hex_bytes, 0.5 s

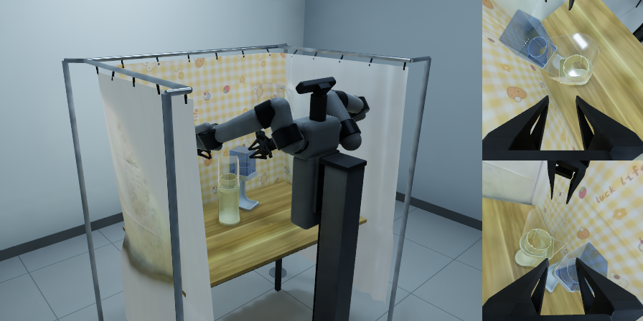R 47 649 1887, -89 44 15, -10 -50 86, 46. L -150 646 1856, 52 81 27, 12 24 -96, 46. Camera 981, 0 34 94, 100 0 0

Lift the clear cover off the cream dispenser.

70B7328EA8068047FB7CA74384D9468057FC8087E0
